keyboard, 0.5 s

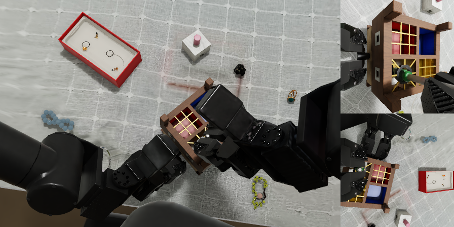R 70 698 141, -38 88 29, 60 0 80, 9. L 7 836 126, 47 79 40, 64 0 -77, 15. Camera 867, 0 97 26, 100 0 0

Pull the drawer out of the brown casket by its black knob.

R> f7 w1 x9 L> x15
